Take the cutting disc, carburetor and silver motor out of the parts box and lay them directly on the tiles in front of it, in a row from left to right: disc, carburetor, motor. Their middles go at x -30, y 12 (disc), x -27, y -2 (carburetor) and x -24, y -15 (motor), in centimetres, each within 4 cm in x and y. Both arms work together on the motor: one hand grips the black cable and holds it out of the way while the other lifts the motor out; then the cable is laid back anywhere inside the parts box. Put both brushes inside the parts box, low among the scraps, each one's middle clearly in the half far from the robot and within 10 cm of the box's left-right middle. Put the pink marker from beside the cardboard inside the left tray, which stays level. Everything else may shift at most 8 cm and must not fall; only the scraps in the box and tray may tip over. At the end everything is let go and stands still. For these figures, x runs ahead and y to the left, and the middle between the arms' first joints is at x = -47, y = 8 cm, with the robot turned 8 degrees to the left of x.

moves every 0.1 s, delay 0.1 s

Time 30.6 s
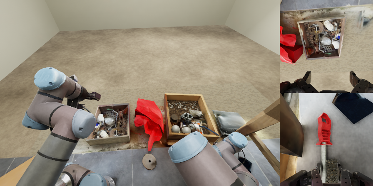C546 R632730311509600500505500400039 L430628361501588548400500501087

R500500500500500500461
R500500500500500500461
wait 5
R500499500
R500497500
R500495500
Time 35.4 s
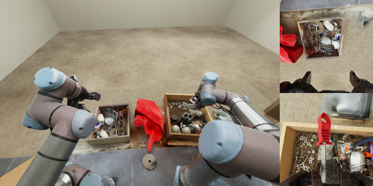C546 R612691397510599509501508400039 L430628361501588548400500501087

R477554581503501501490
R476553570
R477550562
R481542548
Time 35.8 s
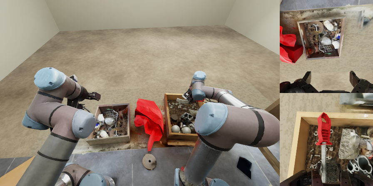C546 R608704417509599511500511401039 L430628361501588548400500501087

R486529532
R491519519
R495511510
R498506505
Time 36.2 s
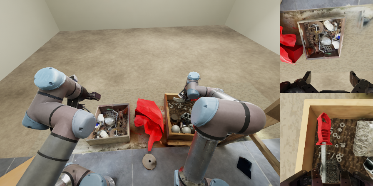C546 R604711427509599511500512401039 L430628361501588548400500501087

R499504502
R500502501
hold
hold
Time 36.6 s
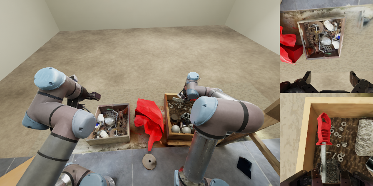C546 R604712427509599511500511401039 L430628361501588548400500501087

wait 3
R500506499
R500512499
R500518499
R499523499
R499524499
